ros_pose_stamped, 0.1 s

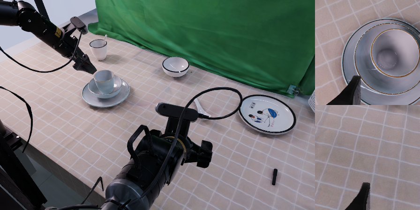R 209 -256 145, 68 14 -72, 26 -96 6, 87. L 308 169 165, 51 -22 -83, -38 -92 1, 95. Camera -111 -401 604, 60 41 -69, 57 -82 0
right_pose: {position: {x: 0.2094, y: -0.2560, z: 0.1446}, orientation: {x: -0.917, y: -0.132, z: -0.376, w: 0.021}}
right_gripper: {position: 0.0872}
left_pose: {position: {x: 0.3082, y: 0.1691, z: 0.1649}, orientation: {x: 0.939, y: -0.186, z: 0.282, w: 0.060}}
left_gripper: {position: 0.0954}

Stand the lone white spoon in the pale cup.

right_pose: {position: {x: 0.2329, y: -0.2489, z: 0.1427}, orientation: {x: -0.936, y: -0.169, z: -0.309, w: 0.014}}
right_gripper: {position: 0.0804}
left_pose: {position: {x: 0.2806, y: 0.1840, z: 0.1769}, orientation: {x: 0.925, y: -0.180, z: 0.328, w: 0.064}}
left_gripper: {position: 0.0957}
